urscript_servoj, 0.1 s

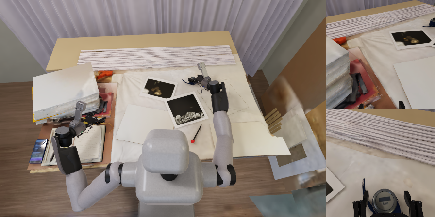R joints 54 21 -23 -54 17 41 26, 738 -199 64, 76 36 -54, 42 -91 0, 69. L joints 26 42 -56 -120 -17 56 -67, 367 423 129, 74 -32 -59, -40 -92 -1, 70. Camera -149 19 1083, 52 1 -86, 1 -100 -1
servoj([0.9351, 0.3644, -0.3976, -0.9363, 0.2883, 0.7117, 0.4591]) # right
rq_move(5) # right
servoj([0.4535, 0.7344, -0.9758, -2.0884, -0.2993, 0.9762, -1.1748]) # left
rq_move(0) # left

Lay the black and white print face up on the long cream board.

servoj([0.9623, 0.3750, -0.3936, -0.9705, 0.2929, 0.7631, 0.4675]) # right
rq_move(0) # right
